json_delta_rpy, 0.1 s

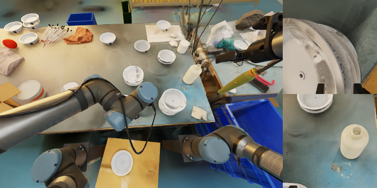R 372 -436 426, 48 3 -87, 3 -100 -2, 87. L 239 31 159, 6 27 -96, -90 -41 -17, 35. Camera 67 -12 766, 42 -7 -91, -7 -100 4

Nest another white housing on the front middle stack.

{"left": {"grip": 0.00}}
